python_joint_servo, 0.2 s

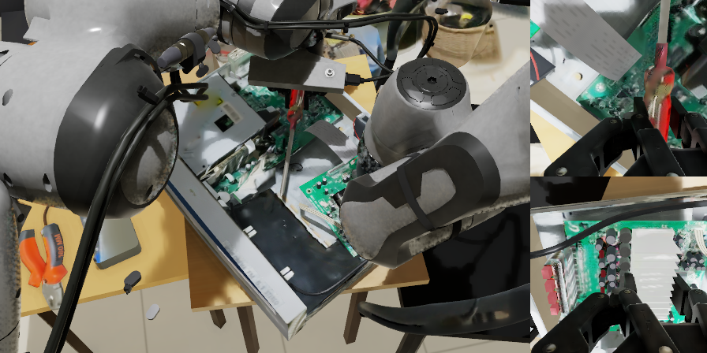R joints 21 16 5 -144 -2 170 -6, 454 -82 40, 14 9 -99, -53 85 0, 38. L joints -15 45 -11 -89 10 132 -23, 643 17 46, 0 0 -100, 14 99 0, 27. Camera -6 29 884, 51 4 -86, 1 -100 -4
right.servo_j([0.359, 0.284, 0.085, -2.514, -0.035, 2.970, -0.111])
right.gripper.move(0.038)
left.servo_j([-0.263, 0.777, -0.192, -1.546, 0.180, 2.306, -0.399])
left.gripper.move(0.027)

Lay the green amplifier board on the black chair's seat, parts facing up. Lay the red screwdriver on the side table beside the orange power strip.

right.servo_j([0.364, 0.280, 0.084, -2.514, -0.036, 2.965, -0.106])
right.gripper.move(0.000)
left.servo_j([-0.260, 0.752, -0.195, -1.554, 0.175, 2.288, -0.397])
left.gripper.move(0.000)
